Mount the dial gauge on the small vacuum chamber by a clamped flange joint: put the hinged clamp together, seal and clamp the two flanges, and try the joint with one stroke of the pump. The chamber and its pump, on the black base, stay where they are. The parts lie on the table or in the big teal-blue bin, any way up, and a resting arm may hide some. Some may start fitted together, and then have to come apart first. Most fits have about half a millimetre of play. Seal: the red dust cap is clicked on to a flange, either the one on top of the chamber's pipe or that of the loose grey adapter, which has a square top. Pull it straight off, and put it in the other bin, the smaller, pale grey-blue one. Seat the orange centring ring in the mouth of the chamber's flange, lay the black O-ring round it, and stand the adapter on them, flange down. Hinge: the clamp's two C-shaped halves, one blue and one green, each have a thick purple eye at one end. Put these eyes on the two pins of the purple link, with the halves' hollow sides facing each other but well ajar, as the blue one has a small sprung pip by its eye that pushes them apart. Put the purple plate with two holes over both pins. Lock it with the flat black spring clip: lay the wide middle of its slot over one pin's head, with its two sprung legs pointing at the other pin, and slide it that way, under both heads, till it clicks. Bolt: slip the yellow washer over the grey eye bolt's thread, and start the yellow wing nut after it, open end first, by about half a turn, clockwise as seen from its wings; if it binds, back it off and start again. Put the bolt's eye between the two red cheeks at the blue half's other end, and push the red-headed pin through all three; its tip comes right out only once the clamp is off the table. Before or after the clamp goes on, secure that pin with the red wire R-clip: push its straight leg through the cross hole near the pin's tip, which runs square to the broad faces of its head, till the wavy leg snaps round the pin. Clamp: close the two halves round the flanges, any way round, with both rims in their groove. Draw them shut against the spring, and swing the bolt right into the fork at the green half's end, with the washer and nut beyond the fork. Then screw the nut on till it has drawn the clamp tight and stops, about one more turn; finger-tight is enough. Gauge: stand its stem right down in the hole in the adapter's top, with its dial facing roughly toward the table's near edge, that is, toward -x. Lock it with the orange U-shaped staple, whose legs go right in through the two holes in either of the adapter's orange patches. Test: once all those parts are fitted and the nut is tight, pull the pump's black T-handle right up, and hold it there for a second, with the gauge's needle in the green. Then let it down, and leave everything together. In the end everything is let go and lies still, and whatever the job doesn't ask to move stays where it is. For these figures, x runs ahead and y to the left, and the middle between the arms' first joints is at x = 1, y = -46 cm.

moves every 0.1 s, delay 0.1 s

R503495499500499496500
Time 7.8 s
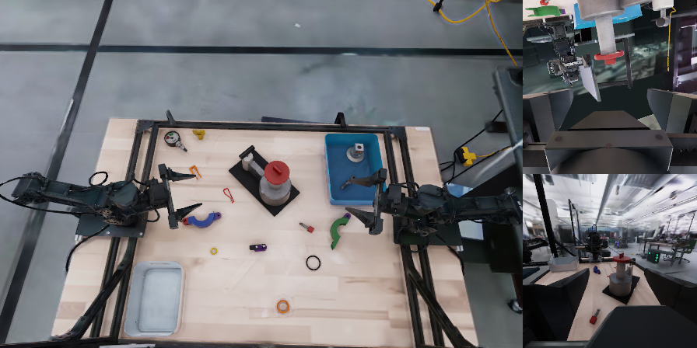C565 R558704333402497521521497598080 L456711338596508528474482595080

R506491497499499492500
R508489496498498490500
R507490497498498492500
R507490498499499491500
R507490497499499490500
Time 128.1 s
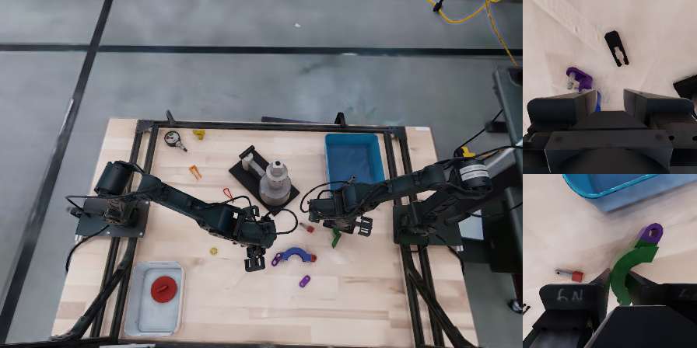C565 R559748321501600499597499474019 L503742307547588502492502600028

R499487500 L494500501500504496500
R499491500 L496500501501502497500
R500496500 L494500501501504496500
L492500501500506495500
L491500501500506494500
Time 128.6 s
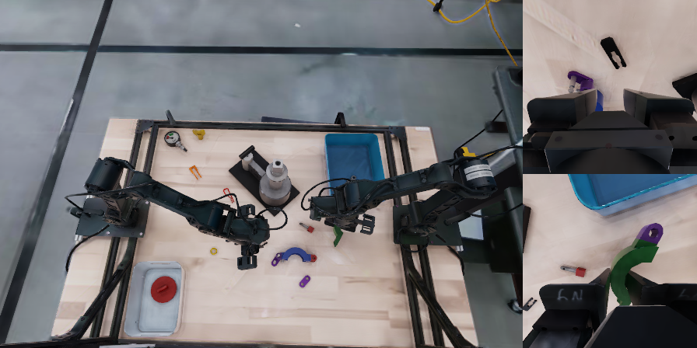C565 R560745321501600499597499474019 L500742308553585500498502600028

L493500501501505495500
L493500501501505495500
L494500501500505495500
L494500501500504496500
L495500500500503497500
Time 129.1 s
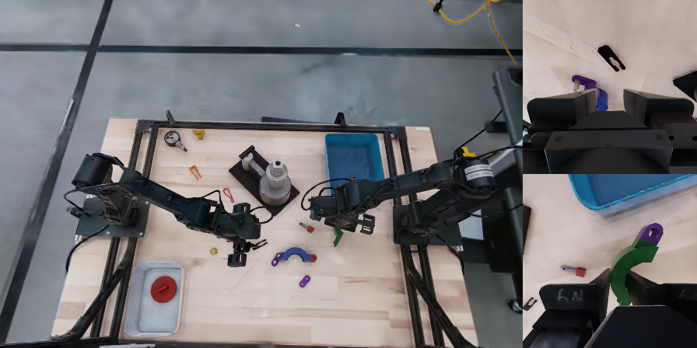C565 R560745321501600499597499474019 L497742308560580494508502600028

L495500500501503497500
L495501501501503497500
L496500500500503497500
L497500500500503497500
L496501500500503497500
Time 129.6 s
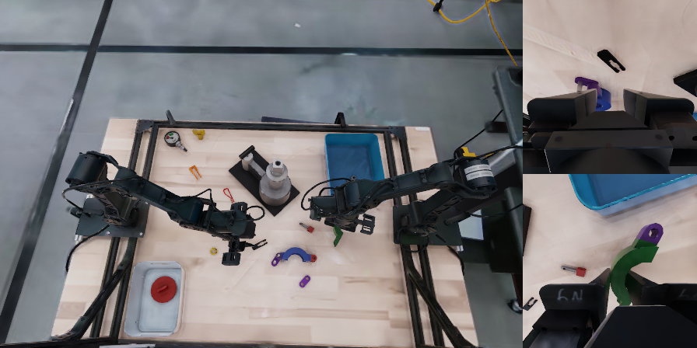C565 R559745321501600499597499474019 L495742309564576491513501599028

L495500500500503497500
L495500501500503497500
L495500501501503497500
L495500501501503497500
L495500501500503497500
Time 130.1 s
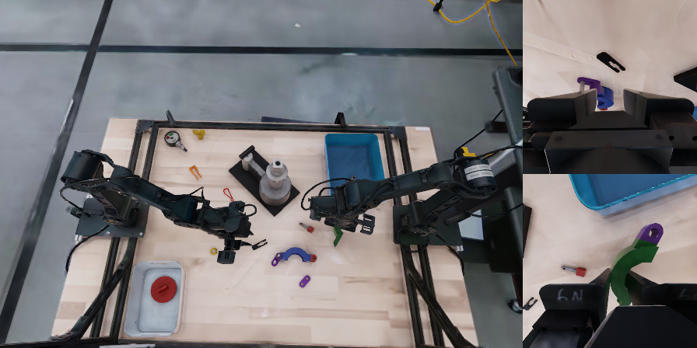C565 R559745321501600499597499474019 L492742309567573489517499598028

L496501500500503498500
hold
hold
hold
hold
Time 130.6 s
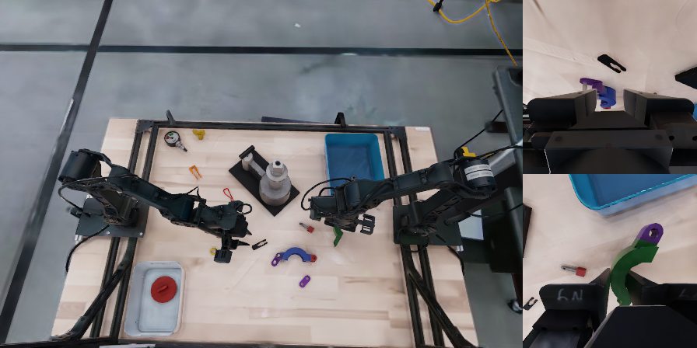C565 R559745321501600499597499474019 L492742309568572487520499598028

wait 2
R497500500500499500490
R492498497500496500490
R484495493500493500490
R476493488500489500490
R470492485500486501490
R465492481500483500490
